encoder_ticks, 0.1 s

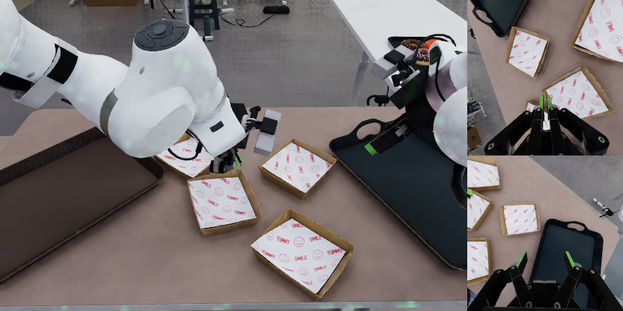R joints 19 -35 -5 -163 4 161 -29, 442 -297 146, 48 18 -86, 61 -77 18, 87. L joints -40 0 -3 -137 6 162 62, 440 0 93, 31 -27 -91, -89 25 -38, 10. Camera -82 17 564, 75 -2 -66, -3 -100 0
2269,1653,1990,188,2090,3874,1717,87,1597,2050,2012,494,2113,3891,2753,10

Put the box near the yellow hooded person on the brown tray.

2269,1653,1990,188,2089,3875,1718,87,1577,2121,1985,593,2130,3833,2873,10
